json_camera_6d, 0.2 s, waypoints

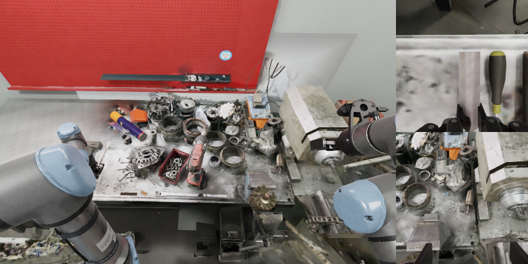R 404 50 660, 2 20 98, 100 3 -3, 87. L -498 213 1018, -1 71 70, -100 -2 0, 19. Camera 959, 1 -67 -74
{"right": {"position": [0.404, 0.050, 0.660], "rotation": [0.035, -0.979, 0.198, 0.999, 0.029, -0.031], "gripper": 0.087}, "left": {"position": [-0.498, 0.213, 1.018], "rotation": [-0.011, 0.705, -0.710, -1.000, -0.017, -0.002], "gripper": 0.019}}

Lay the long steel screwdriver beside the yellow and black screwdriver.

{"right": {"position": [0.404, 0.050, 0.660], "rotation": [0.035, -0.980, 0.198, 0.999, 0.029, -0.031], "gripper": 0.087}, "left": {"position": [-0.498, 0.228, 1.034], "rotation": [-0.012, 0.704, -0.710, -1.000, -0.018, -0.001], "gripper": 0.000}}
